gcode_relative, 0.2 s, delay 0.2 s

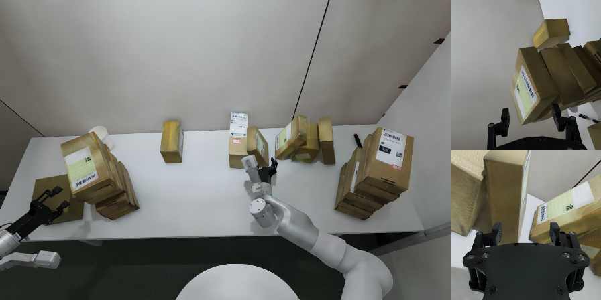R 568 -111 112, 91 -12 -40, 11 -87 49, 60. L 340 513 342, 85 -41 -34, -30 14 -94, 60. Camera 105 -3 1030, 50 5 -87, 2 -100 -4

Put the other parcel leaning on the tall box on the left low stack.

T1 G91 G1 X0.9 Y3.8 Z-8.9 A1.7 B0.1 C-2.2 S59.3
T2 G91 G1 X0.0 Y0.0 Z0.0 A0.0 B0.0 C0.0 S60.6
